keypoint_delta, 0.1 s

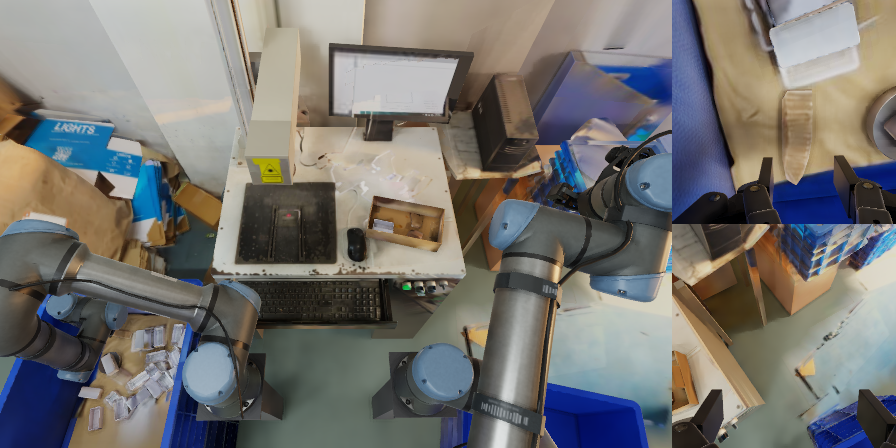R 512 632 404, 28 88 39, 81 1 -59, 88. L -777 1312 342, -7 100 3, -12 2 -99, 44. Camera 1048, 1 86 51, 100 -2 0

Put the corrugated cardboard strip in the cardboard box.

R500500500496500503504500497 L498513502502501504501501495
